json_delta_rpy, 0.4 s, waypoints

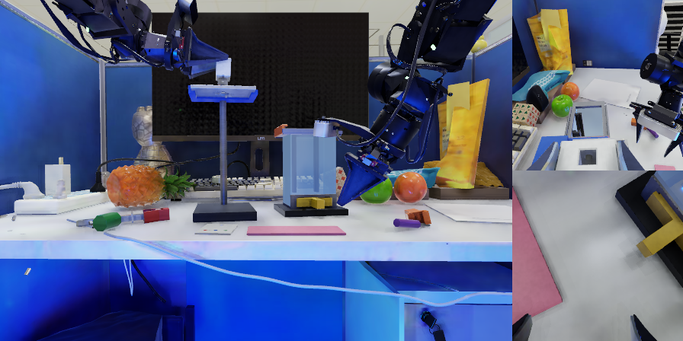R 426 -159 50, 33 46 -83, 88 -46 9, 64. L 530 49 299, 13 -98 -12, -99 -13 -1, 38. Camera -38 -13 99, 100 0 -2, 0 -100 -1

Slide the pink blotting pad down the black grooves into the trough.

{"right": {"position": {"x": -34.0, "y": -7.8, "z": 0.3}, "rotation": {"roll": -4.8, "pitch": 8.4, "yaw": 25.4}}, "left": {"rotation": {"roll": 0.0, "pitch": 0.1, "yaw": 0.0}, "grip": 0.31}}
